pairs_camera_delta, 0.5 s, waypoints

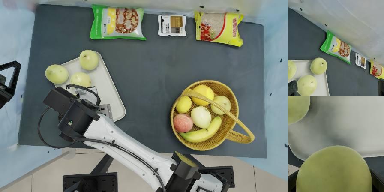R -171 81 600, -17 17 97, 96 -22 20, 75. L -305 -48 378, 22 -76 61, 79 -23 -56, 92. Camera 711, 2 -10 -99

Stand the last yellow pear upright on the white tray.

R: position x=-40 y=+7 z=+3 rotation rx=+2.8 ry=-4.0 rz=+2.8 grip=-6 | L: position x=+0 y=+0 z=+0 grip=+1
